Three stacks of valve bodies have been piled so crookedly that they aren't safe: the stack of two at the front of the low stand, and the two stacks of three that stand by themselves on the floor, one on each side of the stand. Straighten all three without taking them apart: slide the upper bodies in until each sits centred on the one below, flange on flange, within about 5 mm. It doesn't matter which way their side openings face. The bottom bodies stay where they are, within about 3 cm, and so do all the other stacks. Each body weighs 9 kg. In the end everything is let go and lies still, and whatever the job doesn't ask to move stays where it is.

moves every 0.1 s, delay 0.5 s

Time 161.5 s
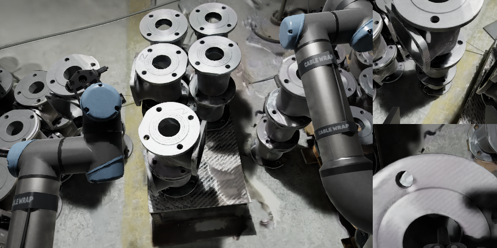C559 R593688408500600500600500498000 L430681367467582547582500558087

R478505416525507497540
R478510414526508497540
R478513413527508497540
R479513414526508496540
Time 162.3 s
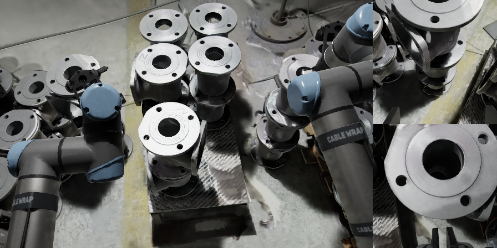C559 R586676379504596529599499490019 L430681367467582547582500558087

R495506475509502499525
R498504487504501500512
R499502494502501500507
R499501497
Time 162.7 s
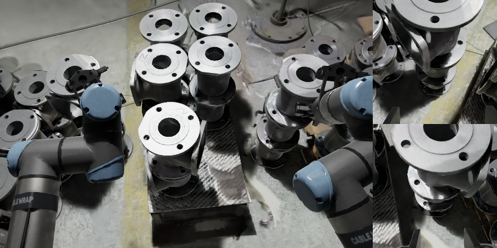C559 R582678358509587548599499484055 L430681367467582547582500558087

hold
hold
hold
hold
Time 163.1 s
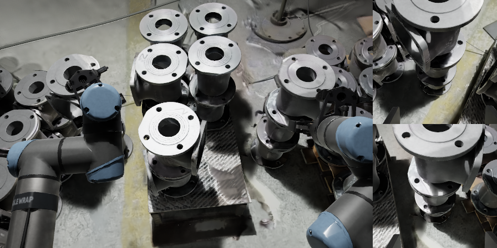C559 R580680350511582556598500481086 L430681367467582547582500558087

hold
hold
hold
hold
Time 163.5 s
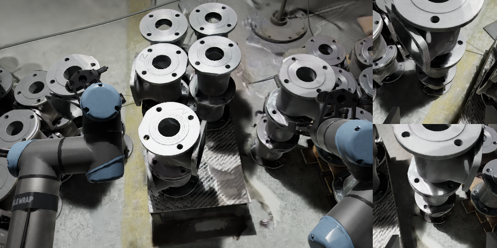C559 R580680350511582557598500481087 L430681367467582547582500558087

hold
hold
hold
hold
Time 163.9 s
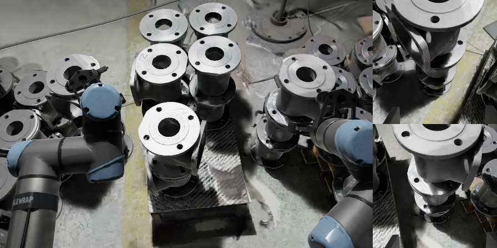C559 R580680350511582556598500481087 L430681367467582547582500558087

hold
hold
hold
hold
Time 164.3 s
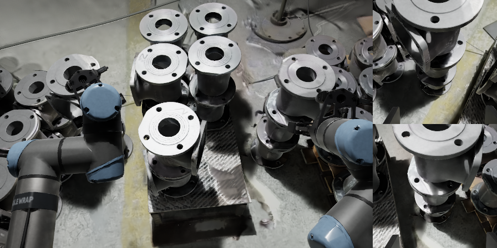C559 R580680350511582556598500481087 L430681367467582547582500558087

done
